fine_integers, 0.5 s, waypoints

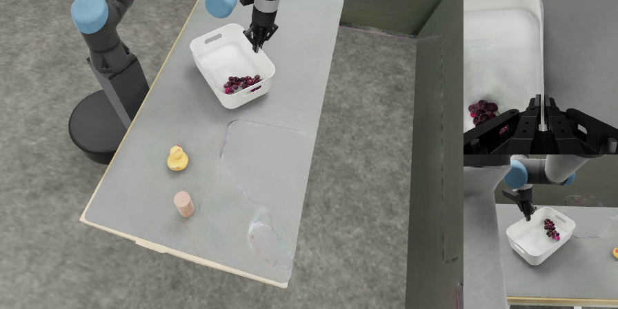R 438 333 111, -3 -11 -99, 33 94 -12, 4. Camera 919 -331 885, -31 34 -89, 74 67 0
43750,33276,11127,-5219,-30791,1819,389

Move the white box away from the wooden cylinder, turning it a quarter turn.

36043,34727,11112,-12446,-28302,1730,23
